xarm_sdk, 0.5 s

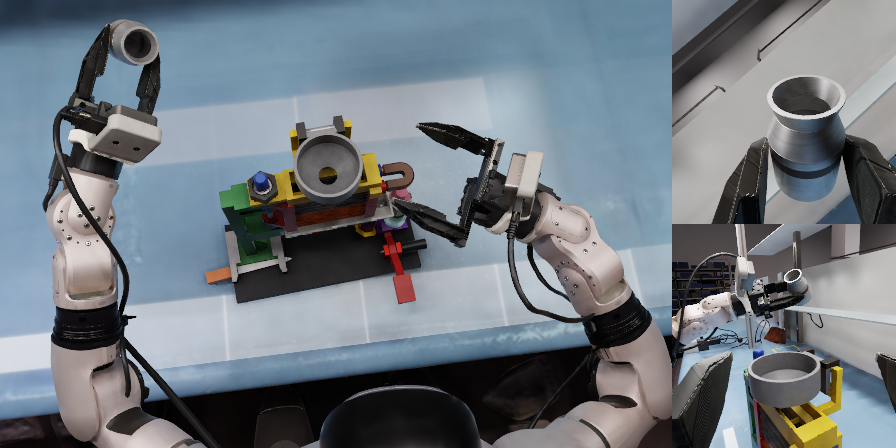R 316 -66 332, 42 87 26, 91 -42 -6, 82. L 455 208 371, 93 -33 17, -16 -77 -61, 42. Camera 86 37 952, 28 -3 -96, -10 -100 0
right.set_servo_cartesian([316.4, -66.4, 331.6, -13.0, -74.3, -102.4])
right.set_gripper_position(837)
left.set_servo_cartesian([454.7, 208.1, 370.7, -74.2, -50.3, -121.7])
left.set_gripper_position(422)

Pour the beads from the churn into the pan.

right.set_servo_cartesian([316.4, -66.5, 331.7, -12.9, -74.3, -102.5])
right.set_gripper_position(840)
left.set_servo_cartesian([458.6, 256.5, 332.6, -65.7, -62.0, -121.3])
left.set_gripper_position(0)
